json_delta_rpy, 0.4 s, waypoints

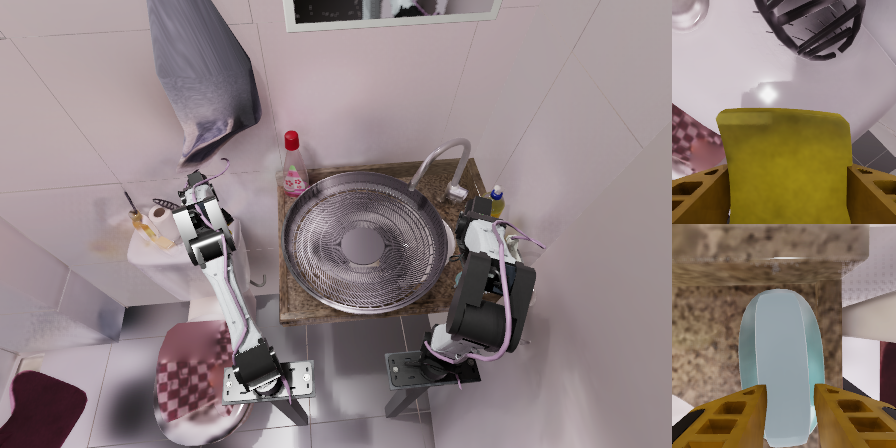R 199 -345 69, -5 -39 -92, -100 0 6, 28. L 488 386 -88, 11 14 -98, 71 -70 -2, 61. Camera -171 36 930, 54 -3 -84, -8 -100 -1

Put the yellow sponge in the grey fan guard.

{"right": {"position": {"x": 2.7, "y": -1.3, "z": 1.3}, "rotation": {"roll": -0.4, "pitch": -0.6, "yaw": 0.1}, "grip": 0.19}, "left": {"position": {"x": 1.3, "y": 0.2, "z": 0.0}, "rotation": {"roll": -0.1, "pitch": -0.6, "yaw": -0.1}, "grip": 0.58}}
